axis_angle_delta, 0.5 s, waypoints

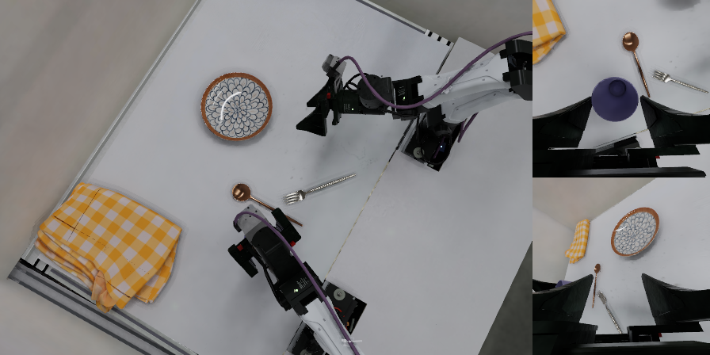R 306 -120 143, 88 36 -32, 13 -81 -57, 96. L 240 205 125, 61 -21 -76, -33 -95 0, 96. Camera 201 229 1224, 10 -14 -98, -86 -51 -1

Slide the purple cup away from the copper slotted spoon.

right position: 0.0 0.0 0.0
left position: 0.8 -0.1 -2.4; rotation: 0.22 0.90 -0.37 0.2
